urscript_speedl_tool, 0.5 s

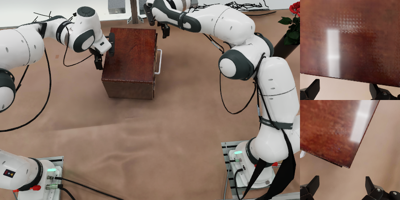R 58 914 854, -3 100 5, -31 -5 95, 88. L -275 934 659, -3 100 1, 7 1 -100, 88. Camera 1102, -1 91 42, 100 1 0

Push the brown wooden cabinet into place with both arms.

speedl(in_tool([0.000, 0.000, 0.000, 0.00, 0.00, 0.00]), a=5) # right
rq_move(1) # right
speedl(in_tool([-0.014, 0.109, -0.002, -0.01, 0.01, -0.20]), a=5) # left
rq_move(0) # left
